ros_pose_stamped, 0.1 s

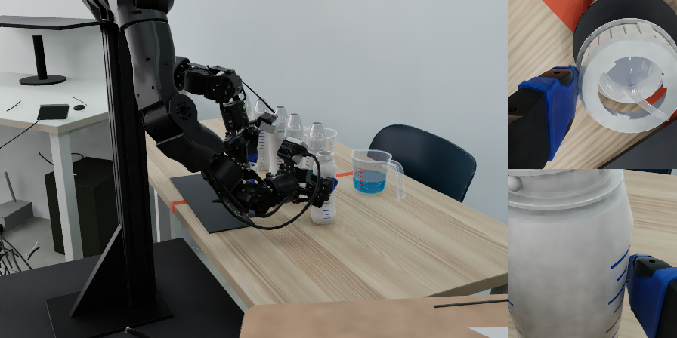R 335 -225 95, 97 23 -5, 23 -97 1, 47. L 272 -9 67, 20 -18 -96, -72 -69 -2, 38. Camera -270 -1127 508, 42 84 -34, 90 -45 0
right_pose: {position: {x: 0.3353, y: -0.2250, z: 0.0952}, orientation: {x: -0.718, y: -0.086, z: -0.686, w: 0.077}}
right_gripper: {position: 0.0469}
left_pose: {position: {x: 0.2721, y: -0.0089, z: 0.0667}, orientation: {x: 0.911, y: -0.388, z: 0.130, w: 0.044}}
left_gripper: {position: 0.0383}

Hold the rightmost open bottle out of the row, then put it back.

right_pose: {position: {x: 0.3351, y: -0.2248, z: 0.0952}, orientation: {x: -0.718, y: -0.086, z: -0.686, w: 0.078}}
right_gripper: {position: 0.0279}
left_pose: {position: {x: 0.2718, y: -0.0096, z: 0.0658}, orientation: {x: 0.910, y: -0.391, z: 0.132, w: 0.048}}
left_gripper: {position: 0.0205}
